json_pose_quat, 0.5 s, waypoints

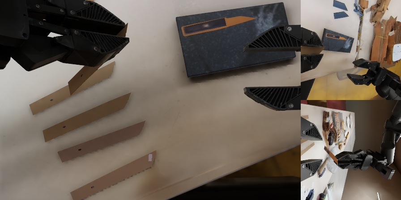R 353 -51 156, 0 100 0, 100 0 0, 39. L 383 97 168, -6 -74 -67, -90 -25 35, 16. Camera 302 21 708, 3 7 -100, -1 -100 -7
{"right": {"position": [0.353, -0.051, 0.156], "rotation": [0.499, -0.501, -0.501, -0.499], "gripper": 0.039}, "left": {"position": [0.383, 0.097, 0.168], "rotation": [0.355, 0.767, -0.499, 0.193], "gripper": 0.016}}

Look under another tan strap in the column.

{"right": {"gripper": 0.040}, "left": {"position": [0.399, 0.128, 0.082], "rotation": [0.152, 0.821, -0.544, 0.085], "gripper": 0.010}}
